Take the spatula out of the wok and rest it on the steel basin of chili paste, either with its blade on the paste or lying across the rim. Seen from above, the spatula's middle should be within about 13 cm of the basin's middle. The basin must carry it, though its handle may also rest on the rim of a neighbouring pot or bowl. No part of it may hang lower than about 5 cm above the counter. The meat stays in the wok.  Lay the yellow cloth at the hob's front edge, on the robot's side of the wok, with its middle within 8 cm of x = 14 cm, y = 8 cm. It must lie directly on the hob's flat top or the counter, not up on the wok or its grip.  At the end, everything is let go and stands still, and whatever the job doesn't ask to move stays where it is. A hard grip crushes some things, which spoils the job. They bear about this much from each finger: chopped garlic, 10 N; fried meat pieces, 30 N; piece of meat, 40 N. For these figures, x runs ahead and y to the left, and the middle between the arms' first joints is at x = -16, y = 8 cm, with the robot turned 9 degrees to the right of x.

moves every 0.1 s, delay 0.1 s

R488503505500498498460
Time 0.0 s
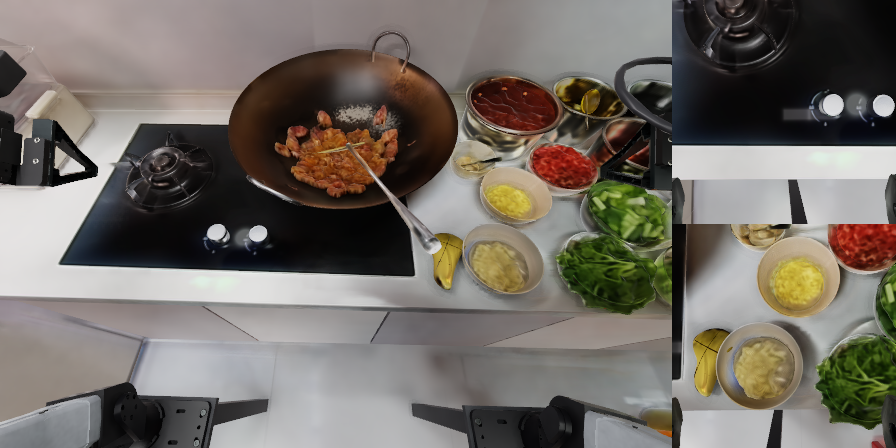C560 R587566301501587549600501496098 L409568307502588547600499498098

R475507510501496497460
R452513519502492494461
R440516525503492492482
R433514530505493491491
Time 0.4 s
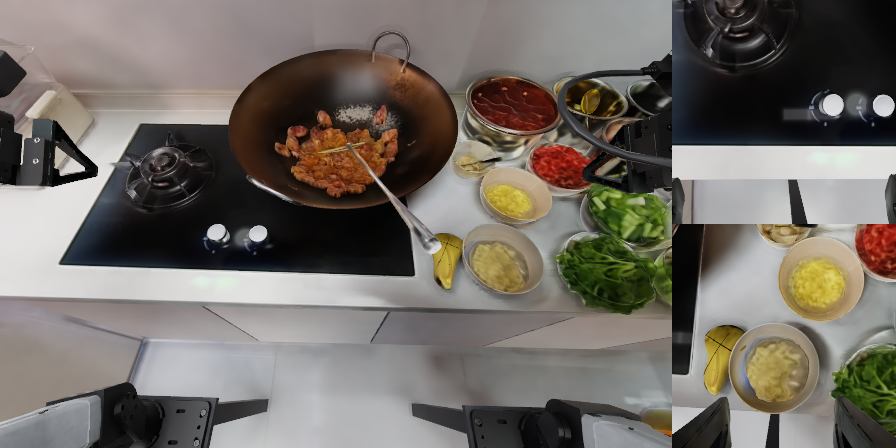C560 R575569304499588548600498507047 L409568307502588547600499498098

R435514534506495491500
R437518537506497490500
R436519538506496490500
R435517538507496490500
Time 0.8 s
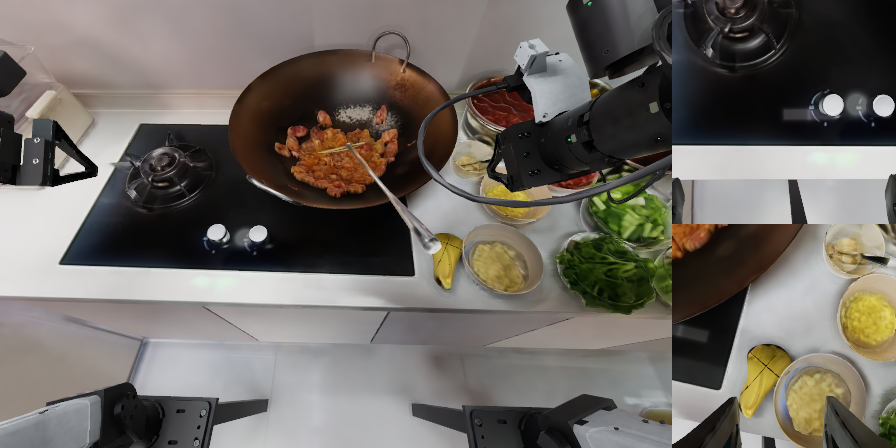C560 R550576312500587549597488522042 L409568307502588547600499498098

R433512539508495490500
R431507539509494491500
R431507538509493492500
R437508534508493492500
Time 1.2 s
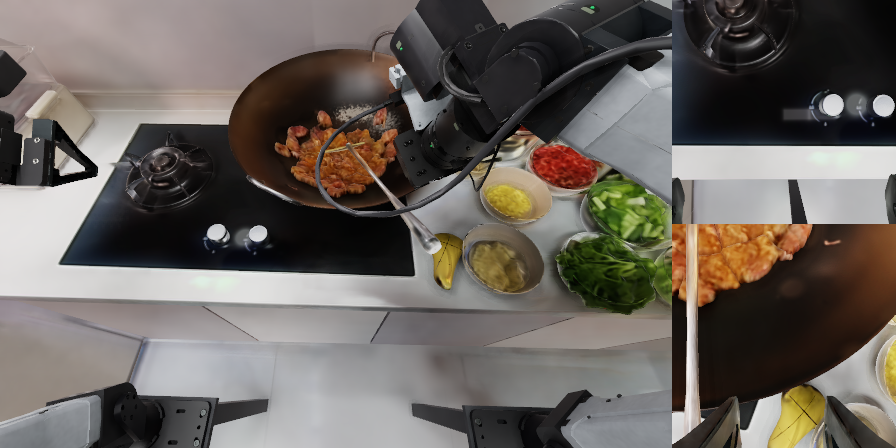C560 R523584324503585552591476534042 L409568307502588547600499498098

R443508530507494492500
R460504523506496493500
R474502516505497494500
R492499507503499495500
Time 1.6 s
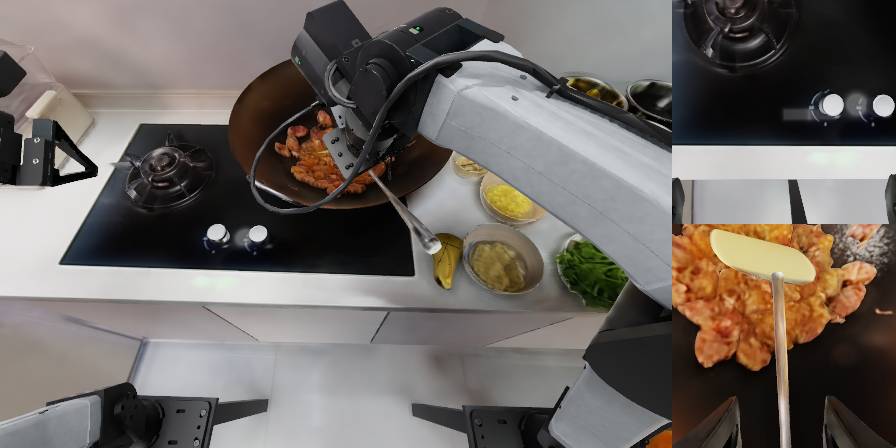C560 R507588332504583556587470539042 L409568307502588547600499498098

R499497503502500496500
R501498501501500497500
R501499501501500497500
R500500501500500497500
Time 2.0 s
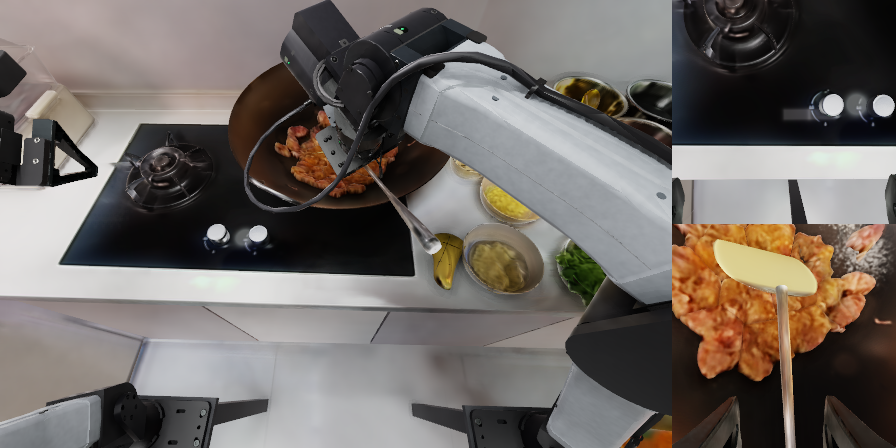C560 R506587333504582557587468539042 L409568307502588547600499498098

R500500501500500497500
hold
hold
hold
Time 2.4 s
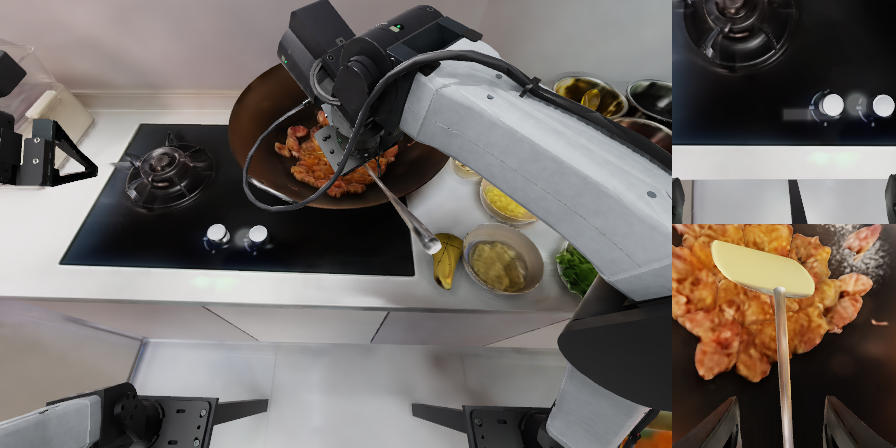C560 R506587333506582557586467538042 L409568307502588547600499498098

hold
hold
hold
R501507503499500499500
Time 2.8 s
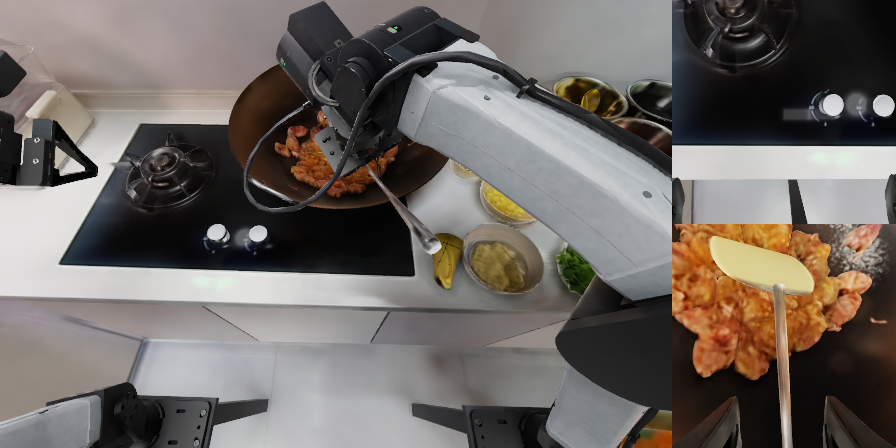C560 R506587333507582557586466539042 L409568307502588547600499498098

R503514506497500499500
R505527511493501497500
R508538516489502496500
R509541517488503496500
R511539514488502496500
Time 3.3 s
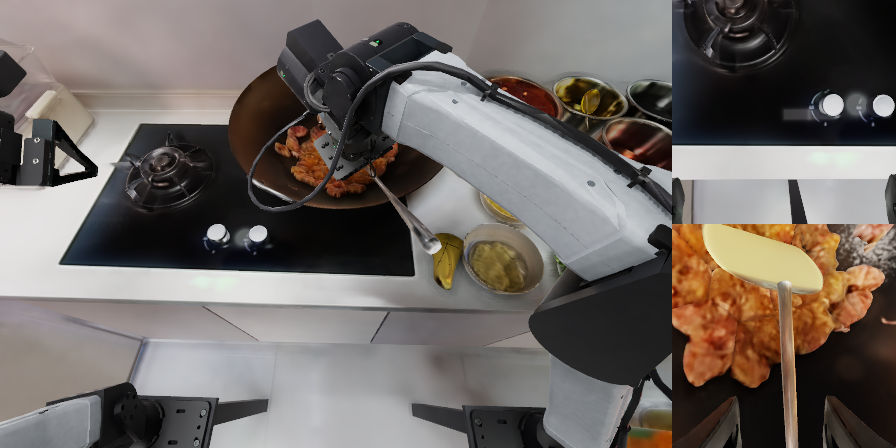C560 R506595337511584552584464540042 L409568307502588547600499498098

R508527507490501498500
R505516503493500499500
R502506501495500501500
R502503499496500501500
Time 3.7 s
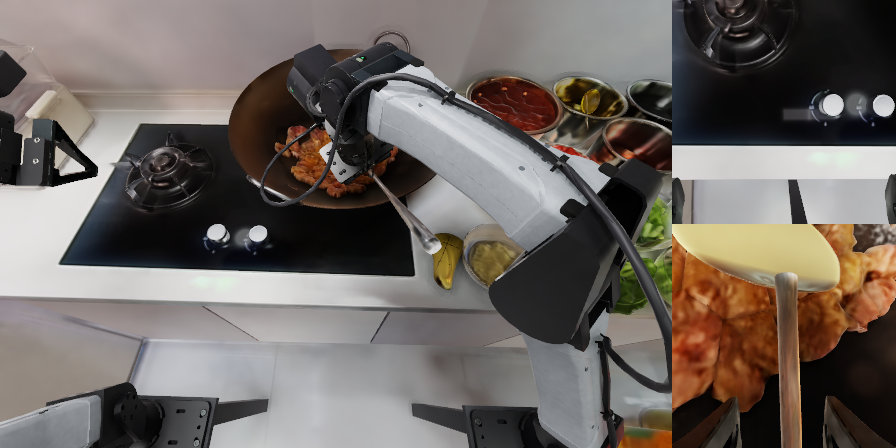C560 R509604340516588545584464541042 L409568307502588547600499498098

R502502499497500502500
R503504498497501501500
R504504498497501501500
R504504498497501501500
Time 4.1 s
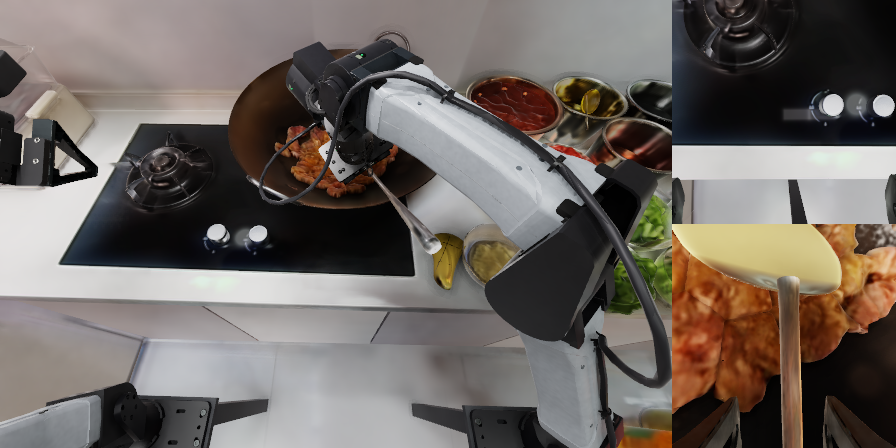C560 R508604340515588545583464542042 L409568307502588547600499498098

R503504499
R502503499
R500502499
R500502499
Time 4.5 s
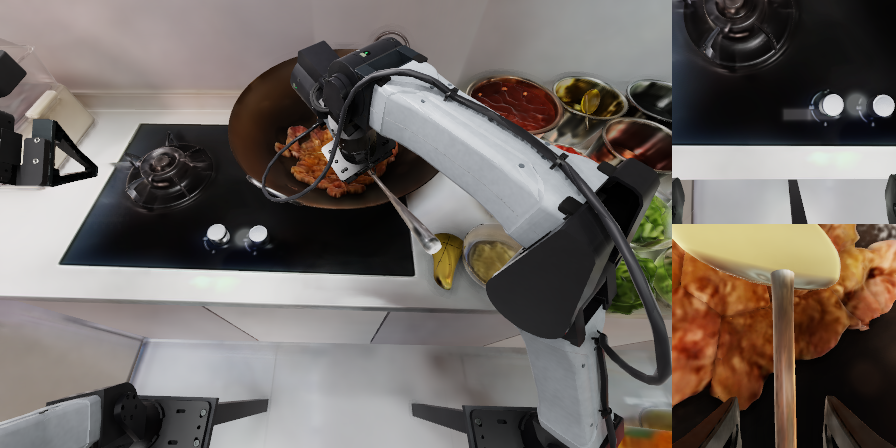C560 R509604340515589543584466542042 L409568307502588547600499498098

hold
hold
hold
R500501500500500500460
R500501500500500500460
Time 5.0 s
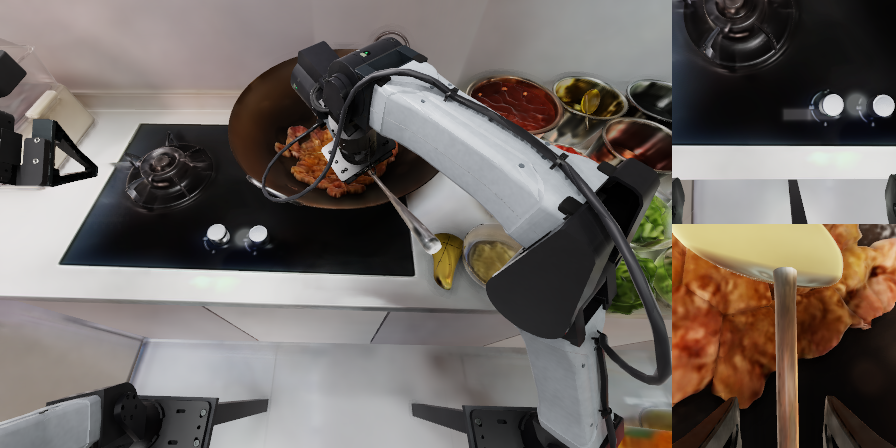C560 R509604340515589543584466542031 L409568307502588547600499498098

R500501500500500500480
R499502499500500500493
R499502499500500500493
R499502499500500500493
R499493499503500501493
R499484500506500503493
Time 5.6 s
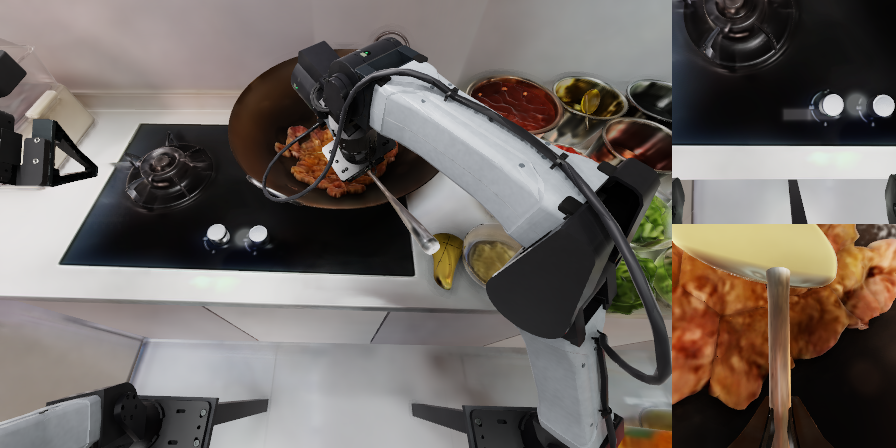C560 R509604340515589543584466542008 L409568307502588547600499498098

R504465501512500505493
R508447502519500508493
R515430504524500510493
R519414509529501512493
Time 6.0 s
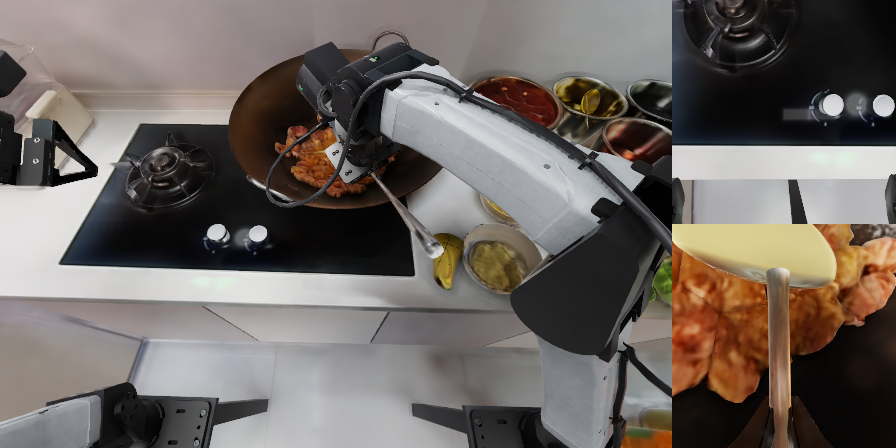C560 R512602337512587547585466541008 L409568307502588547600499498098

R516412515530501512493
R515419517528502510493
R510440515522502506493
R506458511516501504493
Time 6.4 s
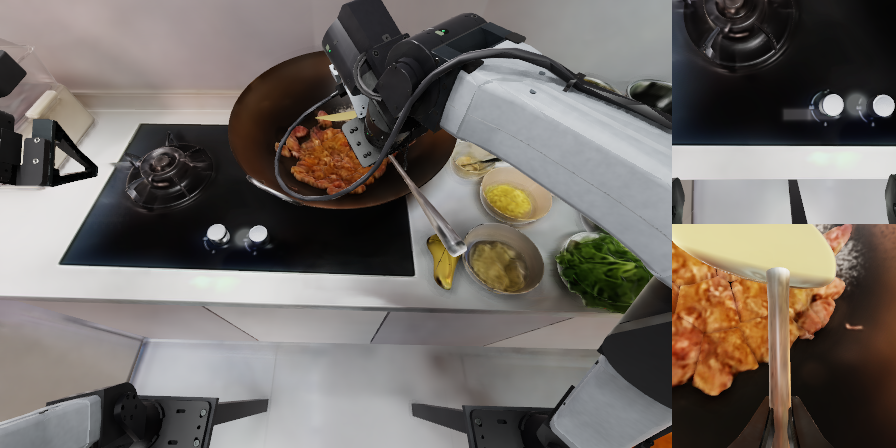C560 R515587339505579561588467535008 L409568307502588547600499498098

R503467508512501503493
R504467506511501503493
R503464507511501503493
R503464507511501503493
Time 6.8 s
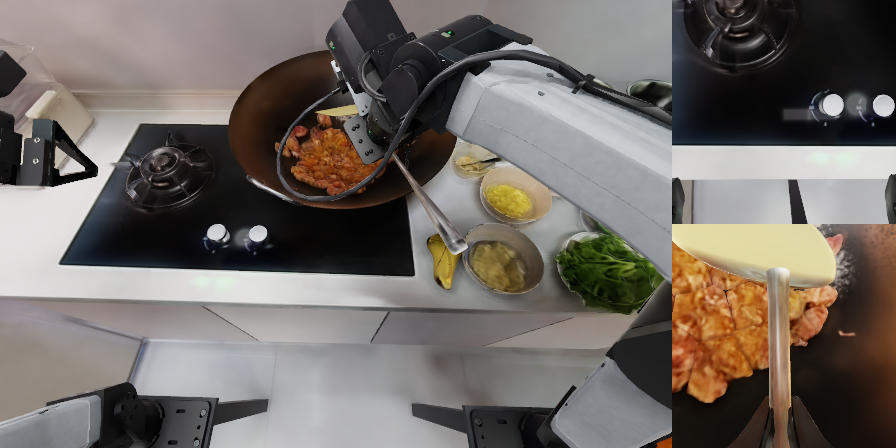C560 R515587340505577563587466535008 L409568307502588547600499498098

R503466506511502503493
R503469505509502504493
R502477504507501503493
R500488503504501502493
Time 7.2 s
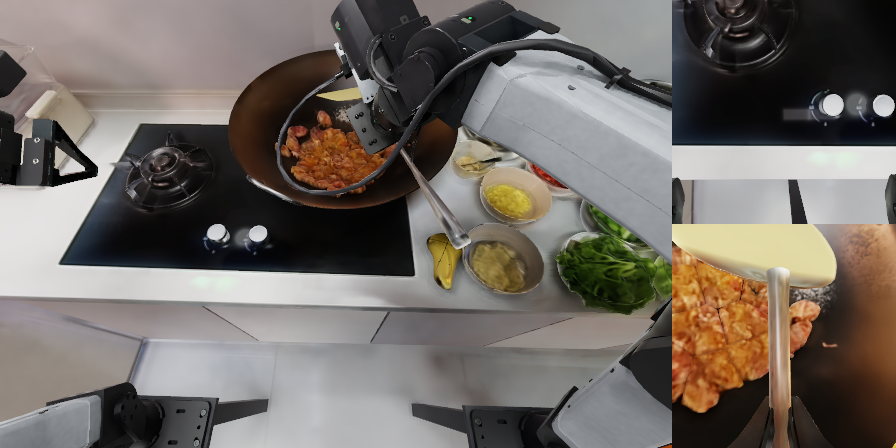C560 R516579341504572569588465531008 L409568307502588547600499498098

hold
R499507500
R498508500
R498507500
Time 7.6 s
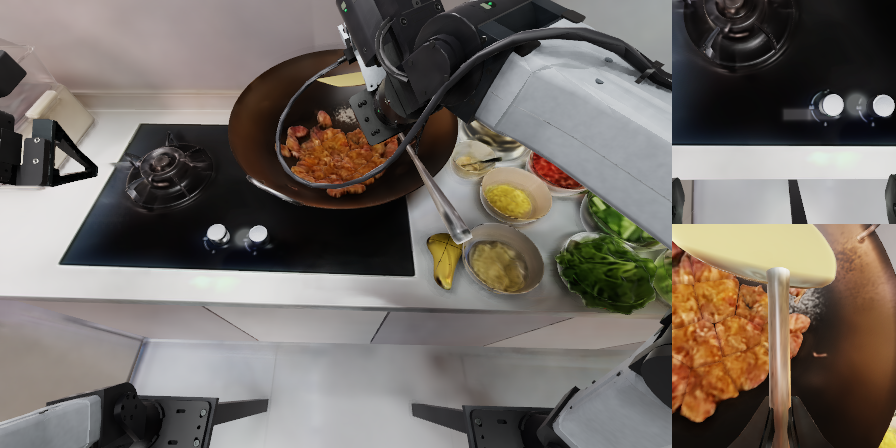C560 R517576341503570572589466529008 L409568307502588547600499498098

R498507500
R498507500
R498507500
R499507500
R499507500
R499507500
R510506504498499499493
R522505508499498499493
R545503516500497498493
R563498521501495498493
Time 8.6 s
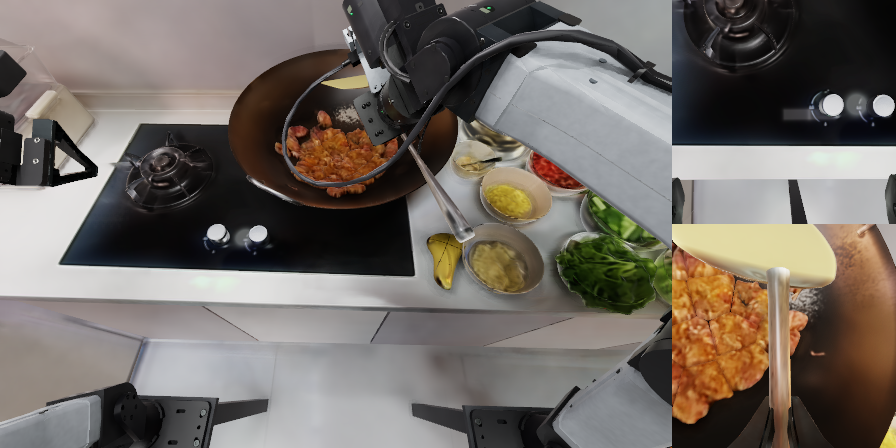C560 R520579343505571570589465530008 L409568307502588547600499498098

R571484523504493500493
R570473523508491501493
R564472523509488501493
R559477522508486500493
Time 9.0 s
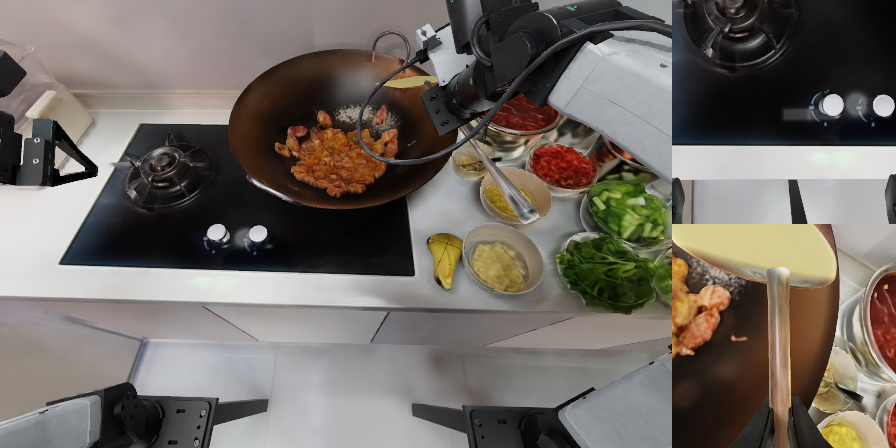C560 R547582352508573568588463529008 L409568307502588547600499498098

R558482524507486500493
R558484524506486499493
R555490530507483498493
R551496538507481497493
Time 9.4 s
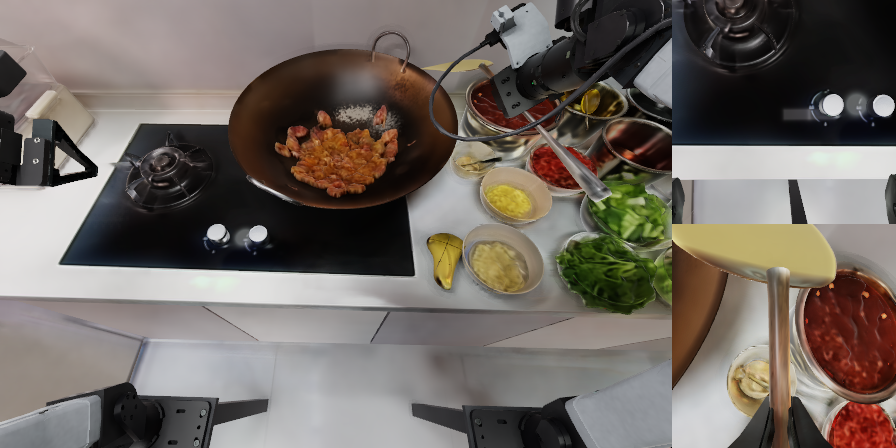C560 R572579359506571571587461531008 L409568307502588547600499498098

R543508548507474495493
R536516553508469493493
R526517551508467493493
R518514546509468493493
